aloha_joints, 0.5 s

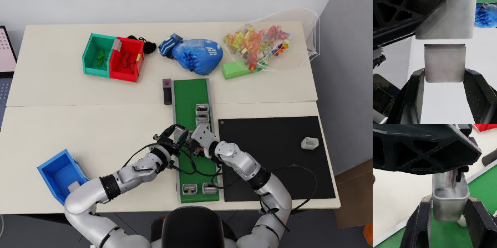R joints -56 -41 33 -6 54 48 15, 345 14 124, 45 76 -48, 86 -51 -1, 29. L joints -73 68 -70 -25 83 -1 -29, 357 33 181, 80 -55 -25, 52 84 -17, 37. Camera 30 8 1008, 39 1 -92, 0 -100 -1
[-1.267, 1.181, -1.221, -0.433, 1.446, -0.011, -0.501, 0.45, -0.972, -0.708, 0.578, -0.106, 0.935, 0.838, 0.256, 0.36]

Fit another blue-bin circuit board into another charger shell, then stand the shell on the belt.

[-1.217, 1.150, -1.249, -0.423, 1.510, 0.030, -0.509, 0.27, -0.968, -0.706, 0.575, -0.111, 0.936, 0.839, 0.251, 0.19]
